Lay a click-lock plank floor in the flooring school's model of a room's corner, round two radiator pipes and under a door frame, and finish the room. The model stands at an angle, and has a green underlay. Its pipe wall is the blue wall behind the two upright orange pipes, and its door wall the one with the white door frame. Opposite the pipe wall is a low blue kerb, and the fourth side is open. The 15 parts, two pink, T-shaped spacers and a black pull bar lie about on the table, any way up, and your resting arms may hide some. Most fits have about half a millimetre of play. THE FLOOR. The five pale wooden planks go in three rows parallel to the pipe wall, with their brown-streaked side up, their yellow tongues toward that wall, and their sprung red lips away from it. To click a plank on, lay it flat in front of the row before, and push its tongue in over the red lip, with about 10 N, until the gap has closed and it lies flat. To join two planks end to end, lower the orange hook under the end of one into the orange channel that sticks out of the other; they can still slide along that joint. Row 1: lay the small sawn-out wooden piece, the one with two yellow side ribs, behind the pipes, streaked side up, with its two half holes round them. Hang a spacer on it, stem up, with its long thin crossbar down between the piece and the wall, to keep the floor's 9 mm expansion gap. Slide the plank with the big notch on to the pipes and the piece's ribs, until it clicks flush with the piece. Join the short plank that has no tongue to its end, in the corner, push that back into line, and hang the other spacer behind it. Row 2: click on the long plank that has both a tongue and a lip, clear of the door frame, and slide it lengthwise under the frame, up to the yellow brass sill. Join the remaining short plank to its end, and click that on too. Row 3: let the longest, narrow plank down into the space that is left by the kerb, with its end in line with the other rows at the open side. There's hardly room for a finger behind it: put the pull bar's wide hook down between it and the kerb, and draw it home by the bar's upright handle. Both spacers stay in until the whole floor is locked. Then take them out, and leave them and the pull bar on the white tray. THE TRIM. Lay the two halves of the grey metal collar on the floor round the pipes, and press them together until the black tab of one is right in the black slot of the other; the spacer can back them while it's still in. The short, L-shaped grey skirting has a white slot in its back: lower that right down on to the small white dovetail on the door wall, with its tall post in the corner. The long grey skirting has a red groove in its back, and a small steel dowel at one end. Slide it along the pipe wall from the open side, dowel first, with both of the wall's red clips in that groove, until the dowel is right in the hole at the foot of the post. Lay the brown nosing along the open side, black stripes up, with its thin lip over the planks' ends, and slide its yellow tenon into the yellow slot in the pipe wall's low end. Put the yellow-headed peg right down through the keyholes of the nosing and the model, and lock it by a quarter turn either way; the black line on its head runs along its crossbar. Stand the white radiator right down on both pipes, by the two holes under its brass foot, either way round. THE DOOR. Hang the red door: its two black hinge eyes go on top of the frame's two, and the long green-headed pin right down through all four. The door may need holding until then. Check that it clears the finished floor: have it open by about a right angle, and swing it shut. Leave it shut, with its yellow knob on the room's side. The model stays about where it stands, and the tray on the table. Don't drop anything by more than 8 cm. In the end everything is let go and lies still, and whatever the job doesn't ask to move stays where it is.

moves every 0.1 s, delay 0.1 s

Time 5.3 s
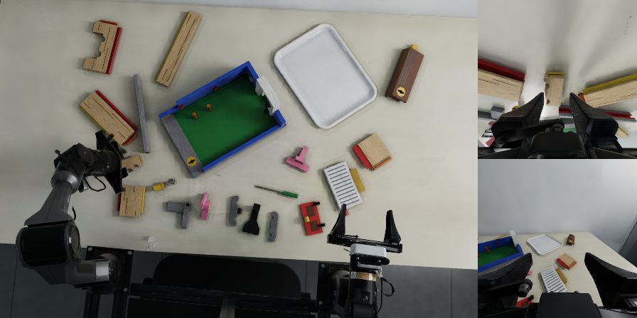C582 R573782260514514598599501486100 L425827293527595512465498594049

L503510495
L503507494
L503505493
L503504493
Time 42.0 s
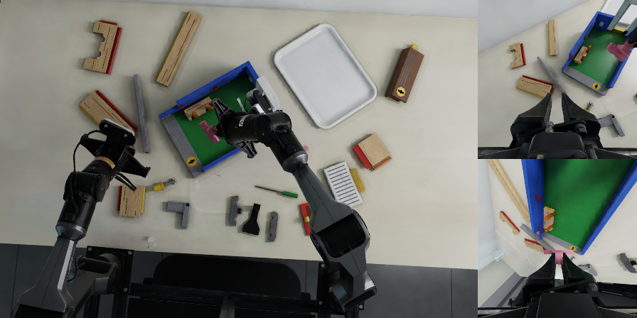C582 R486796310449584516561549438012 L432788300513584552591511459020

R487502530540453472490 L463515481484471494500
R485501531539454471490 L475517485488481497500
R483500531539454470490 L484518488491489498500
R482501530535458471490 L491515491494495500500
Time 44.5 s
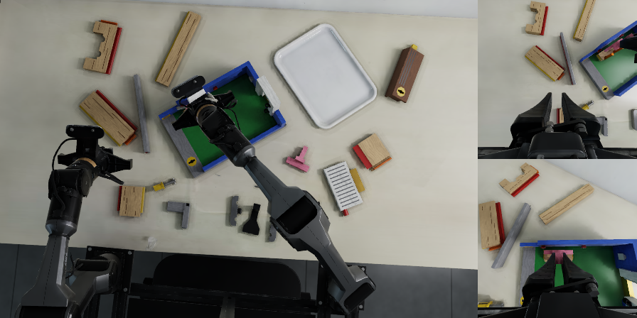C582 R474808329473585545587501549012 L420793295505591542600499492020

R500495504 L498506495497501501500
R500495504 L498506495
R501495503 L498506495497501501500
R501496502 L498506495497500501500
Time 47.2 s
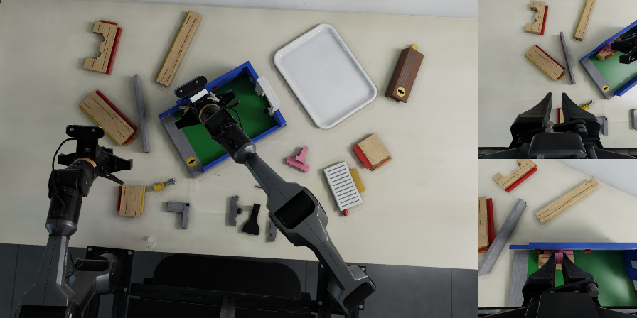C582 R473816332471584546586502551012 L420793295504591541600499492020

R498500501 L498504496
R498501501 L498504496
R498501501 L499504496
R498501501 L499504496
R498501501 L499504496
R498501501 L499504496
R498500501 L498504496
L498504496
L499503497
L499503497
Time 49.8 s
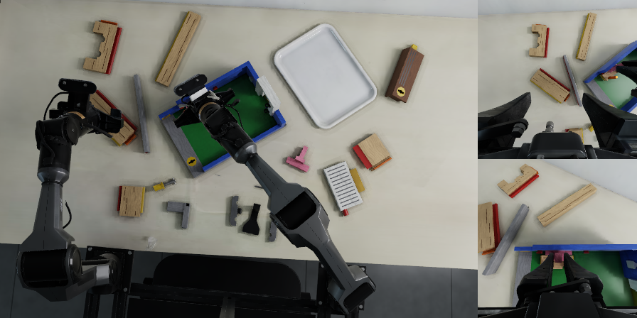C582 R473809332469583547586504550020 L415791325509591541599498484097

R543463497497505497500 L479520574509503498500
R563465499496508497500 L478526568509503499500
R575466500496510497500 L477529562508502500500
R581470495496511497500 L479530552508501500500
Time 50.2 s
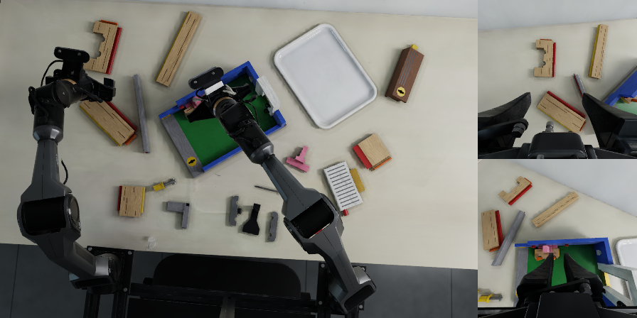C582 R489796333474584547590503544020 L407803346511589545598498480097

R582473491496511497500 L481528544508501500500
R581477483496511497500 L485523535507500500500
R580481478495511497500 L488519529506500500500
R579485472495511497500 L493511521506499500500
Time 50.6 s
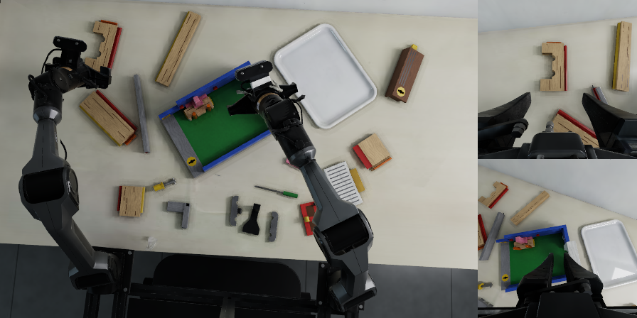C582 R516786330482586549595502531020 L402816356512588547598499478097

R579488467495511497500 L496506516505499500500
R577493461494511498500 L499498512505499500500
R574496456494512498500 L499493510505499500500
R570501449494512498500 L500490510505499500500
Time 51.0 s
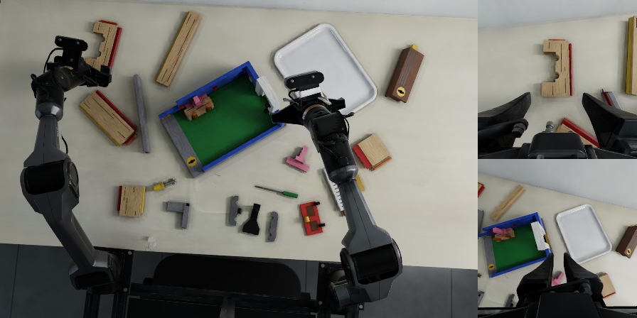C582 R539782322489587548598501520020 L401820358511587547598499478097

R567505444494512498500 L500491509504499499500
R561512440494512499500 L501491508504499499500
R556517438494512500500 L501491508504499499500
R545521441494511500500 L500491507503499499500
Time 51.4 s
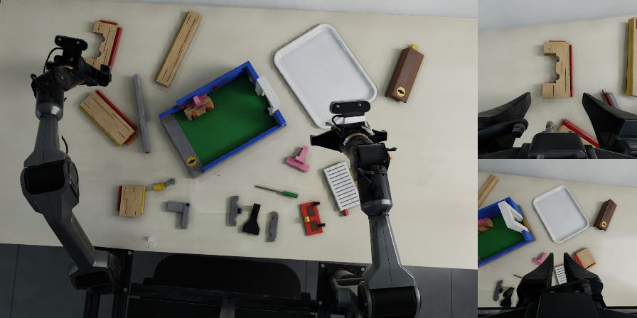C582 R564783302498590544600501503020 L401820358511587548598499478097

R536523447496510500500 L500491507504499499500
R525523458497508500500 L500491507504499499500
R518524465498506500500 L500491507503499500500
R510521476498504500500 L500491507503499500500
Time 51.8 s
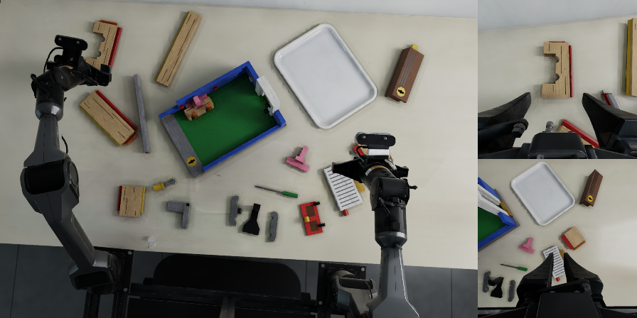C582 R574789288502591541600501493020 L401820358512587548598499478097

R506518484 L500492507503499500500
R502511491 L500492506503499500500
R501506494 L500492506503499500500
R500503495 L500492506503499500500
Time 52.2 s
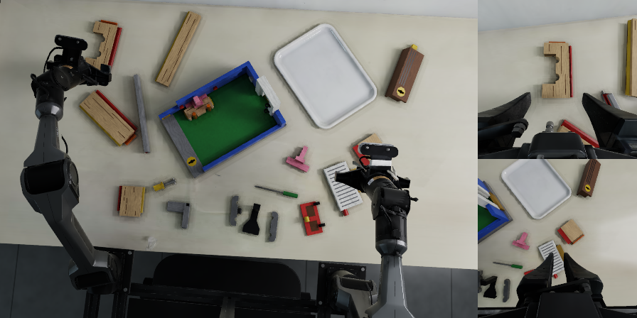C582 R576794284503592540600501491020 L401820358512587549598499478097

R500503495 L500492506503499500500
R499503495 L500492506503499500500
R499503495 L499492506503499500500
R499503495 L499493505
R499504495 L500495503
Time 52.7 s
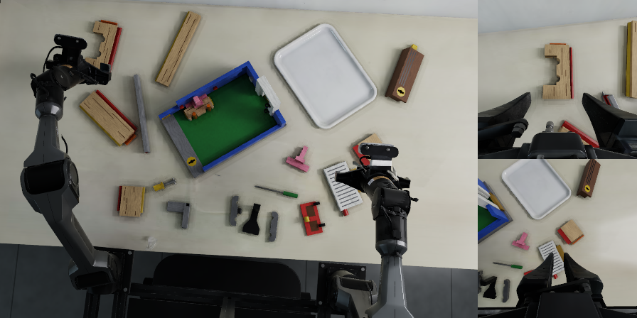C582 R576794284503592540600501491020 L401819359511586550598500479097

R499504495 L500496502
R499503496 L500496502
R500502497 L500496502
R500502497 L501496502
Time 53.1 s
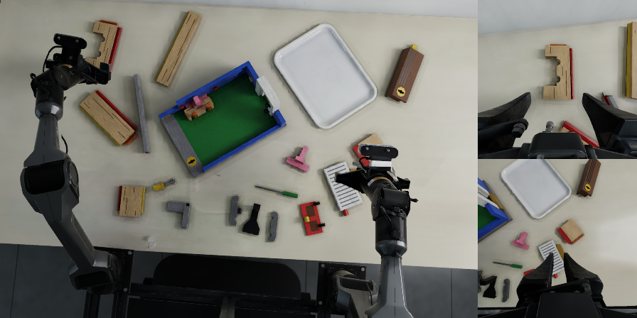C582 R576794284503592540600501491020 L401819359511586550598500479097

R499502497 L501496502
R499502497 L500496502
R500502497 L500496502
R500502497 L500496502
R500502497 L500496502
R500502497 L501496502
R500502497 L501496502
R500502497 L500497502
R499501498 L500497502
L500497502
L501497501
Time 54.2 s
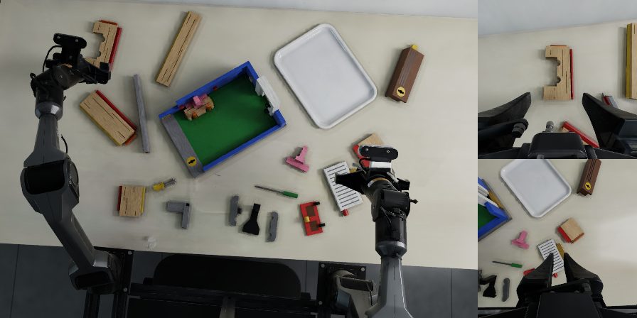C582 R576795283503592539600501491020 L401818360511586550598500479097

L501497501
L501498501
L500498501
L500498501
L500498501
L500498501
L501498501
L501498501
L500498501
L502506503
L503512505
L503517505
L505518505
L505513503
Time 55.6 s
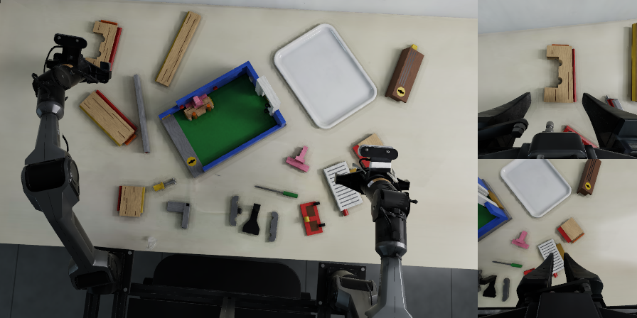C582 R576795283503592540600501491020 L400822361510585551598500480097

L505510503
L504509503
L504510503
L504510504
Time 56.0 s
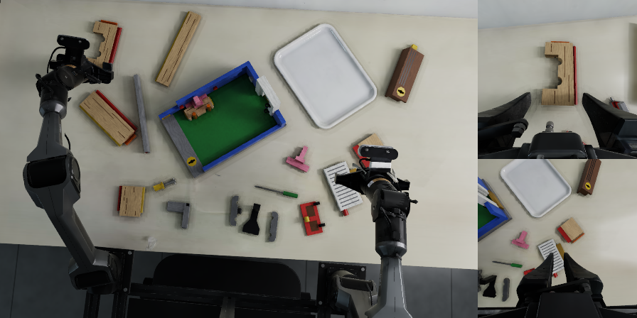C582 R576795283503592539600501491020 L401825361510586551598500481097

L504510504
L504508503
L503505502
L503503502
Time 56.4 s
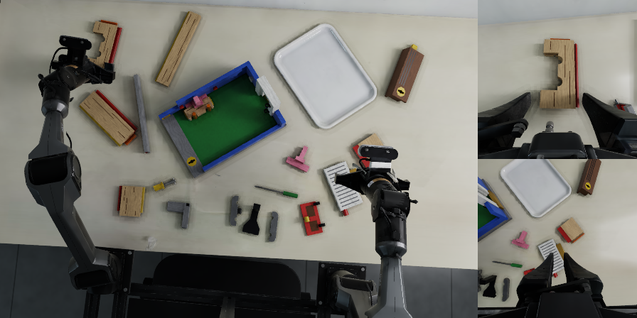C582 R576795283503592539600501491020 L401827362510586551598500480097

L503501501
L503501501
L503502501
L503501501
L503501501
L503501501
L503501501
L503502501
L503502500
L502502500
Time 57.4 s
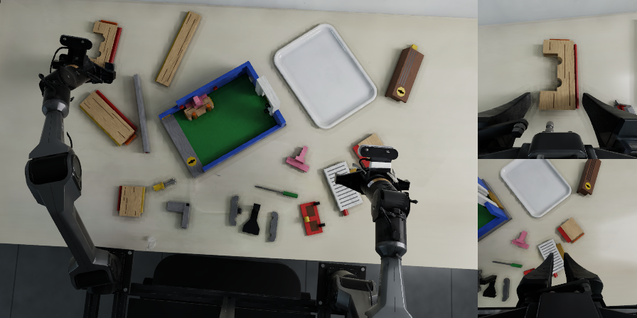C582 R576795283503592539600501491020 L401828362511585551598500480097

hold
hold
L501501500500501500460
L501501500500501500460
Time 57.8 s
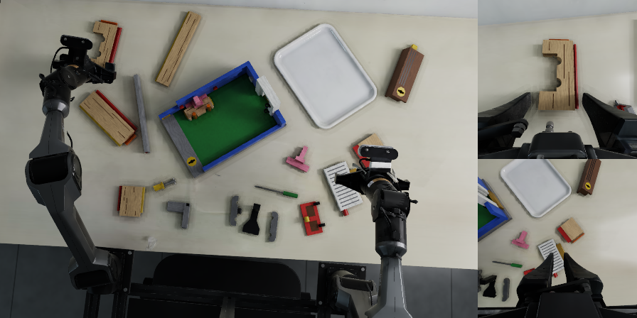C582 R576795283503592539600501491020 L402828363511585551598500480082

L501501500500500500460
L500500500499500499460
L500501499499500499460
L500501499499500500460
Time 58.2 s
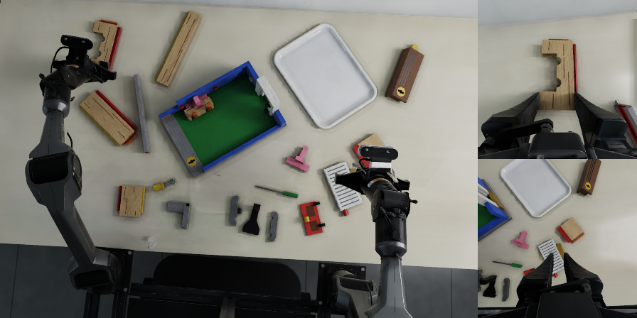C582 R576795283503592539600501491020 L402828363511585551598500479064

hold
hold
hold
hold
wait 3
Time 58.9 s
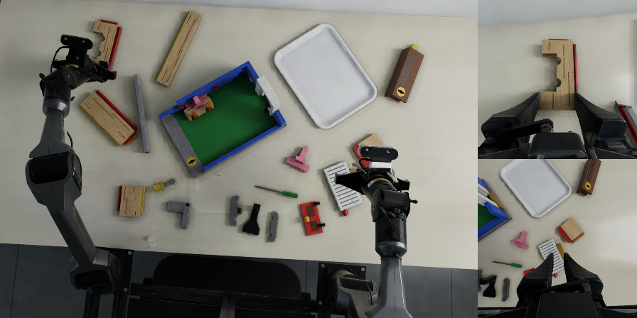C582 R576795283503592539600501491020 L402828363511585551598500479064

hold
hold
L500491498
L500482498
L508470497500502500490
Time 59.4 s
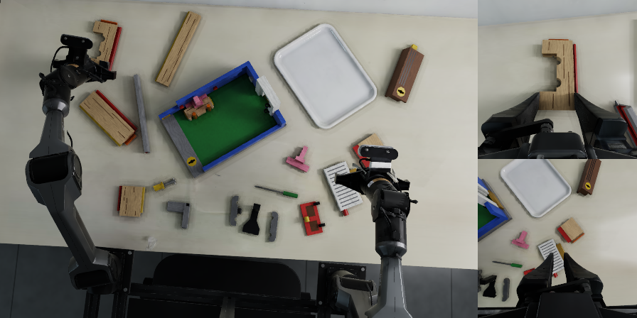C582 R576795283503592539600501491020 L402827362511586550598499479064

L515460497501504500490
L536452493503509500490
L554450488503514500490
L568456478503518500490
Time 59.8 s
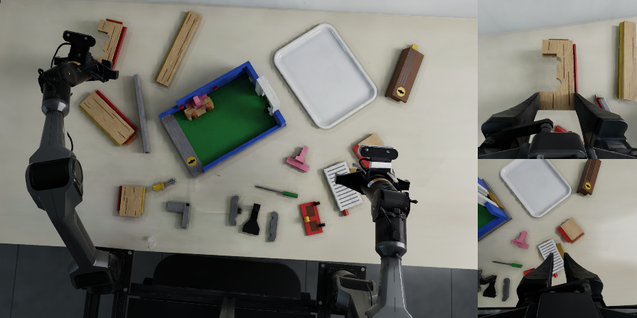C582 R576795283503592539600501491020 L411815360515586548596499472064

L574465469501521500490
L573474462500522500490
L572478458500522499490
L570482453501522499490
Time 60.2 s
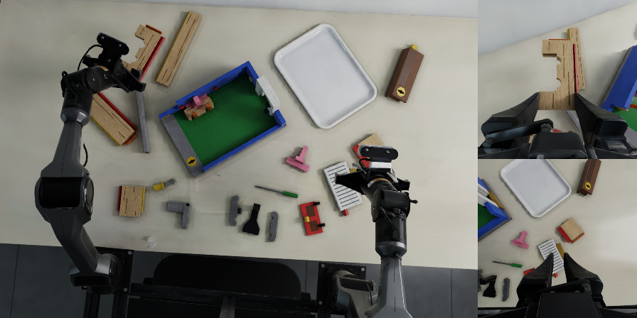C582 R576795283503592539600501491020 L435806348526587542586499449064

L569484449502522498490
L565490445502523498490
L562494442502523498490
L555503442502523498490
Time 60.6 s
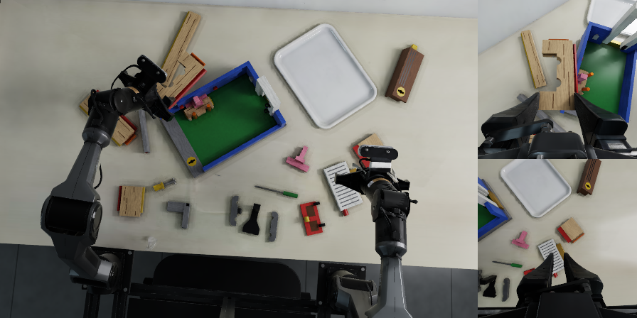C582 R576795283503592539600501491020 L455803332536587534571498430064

L550510443503521498490
L534522455503516498490
L521531466503511499490
L507533485503505499490
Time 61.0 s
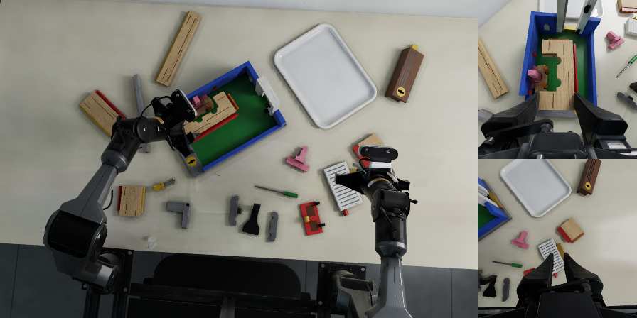C582 R576795283503592539600501491020 L471810311545587523551496414064

L499532499504501500490
L497527506503499500490
L496522507
L497512505
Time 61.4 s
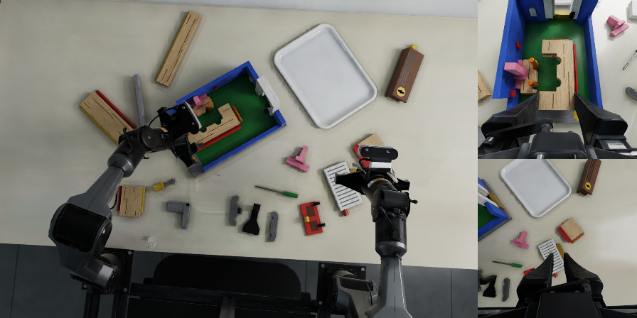C582 R576795283503592539600501491020 L471819310545586523548498413064

L497506503
L497503502
L496502502
L497503501
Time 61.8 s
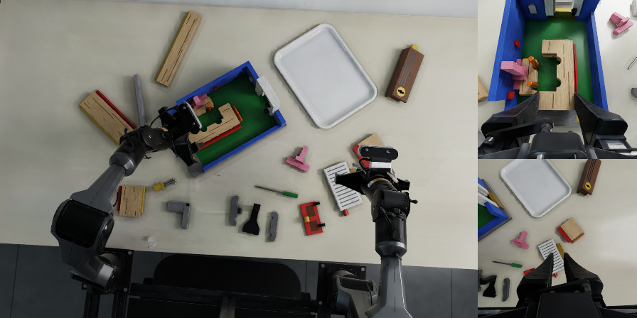C582 R576795283503592539600501491020 L471820311545586524548499412064

L496503501
L496502501
L496503501
L496503501
L496502501
L497502502
L497502502
L497502501
L497502501
L496502502
L496502502
L497502502
L497502501
L497502501
L497502501
L497502501
L497502502
L497502501
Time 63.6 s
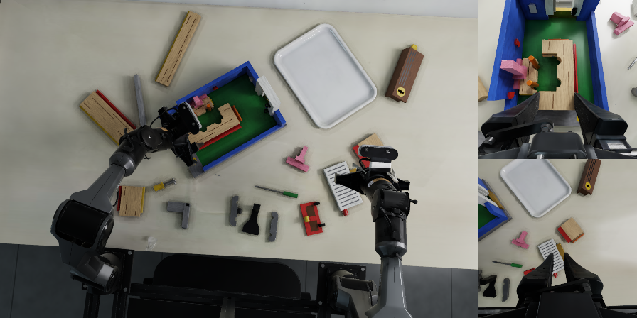C582 R576795283503592539600501491020 L471820311545586524549499413064

L498501501
L498501501
L498501501
hold
L497509501501499500490
L496516501
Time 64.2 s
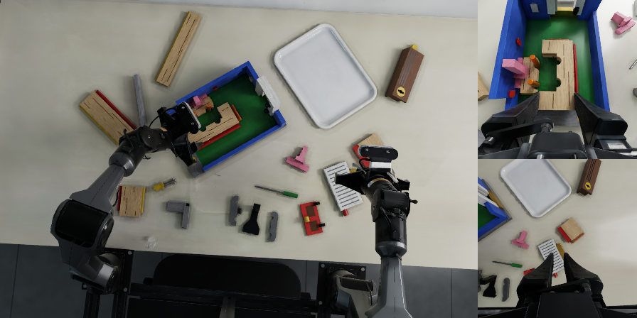C582 R576795283503592539600501491020 L471820311545586525549499413064

L496514501
L497508501
L498502501
L498501500
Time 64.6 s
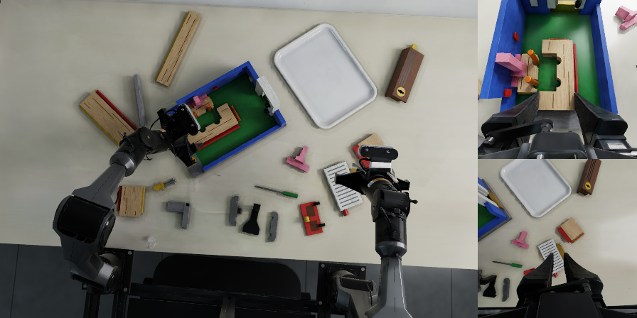C582 R576795283503592539600501491020 L470823311545585526549500413064

L497501500
L497501500
L498501500
L498501500
L498501500
L498501500
L498501500
L498501500
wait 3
L498501502
L497501504
L496501506
L495501507
L495501510
